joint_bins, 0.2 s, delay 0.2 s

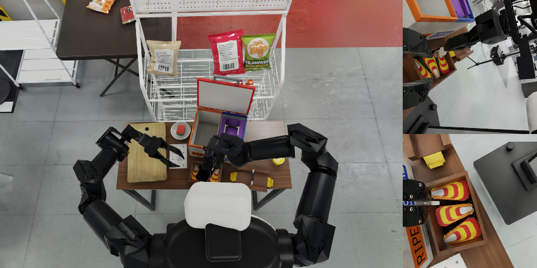R joints -88 -26 109 -112 8 27 71, 356 -8 102, 0 0 -100, 46 89 0, 6. L joints -64 45 -96 -57 50 -49 -82, 366 138 156, -43 -80 -42, -80 55 -23, 37. Camera 9 43 1347, 38 0 -93, -3 -100 -1

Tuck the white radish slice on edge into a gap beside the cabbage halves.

128 128 128 128 128 128 128 0 119 120 126 134 101 121 134 90
